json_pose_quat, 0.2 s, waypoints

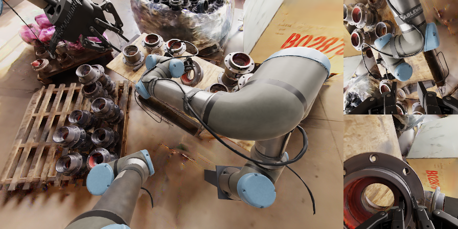R 653 -74 160, 48 -70 -53, 31 -43 85, 15. L 424 199 492, 28 -41 -87, -50 71 -50, 38. Camera 71 7 762, 38 5 -92, 6 -100 -3
{"right": {"position": [0.653, -0.074, 0.160], "rotation": [0.464, 0.833, 0.265, 0.141], "gripper": 0.015}, "left": {"position": [0.424, 0.199, 0.492], "rotation": [0.077, -0.289, 0.922, -0.246], "gripper": 0.038}}

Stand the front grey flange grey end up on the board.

{"right": {"position": [0.656, -0.075, 0.161], "rotation": [0.467, 0.831, 0.265, 0.147], "gripper": 0.000}, "left": {"rotation": [0.077, -0.286, 0.923, -0.246]}}
